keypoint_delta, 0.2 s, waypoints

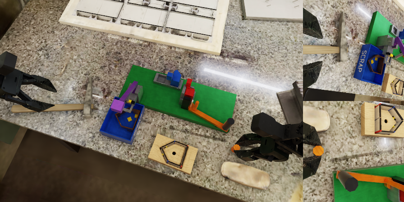R 283 756 187, -41 90 14, 35 1 93, 20. L -327 701 341, 63 77 3, 3 2 -100, 48. Camera 796, 0 90 43, 100 0 0

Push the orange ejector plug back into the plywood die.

R498463503506500521492499484 L500500500500501495500500504
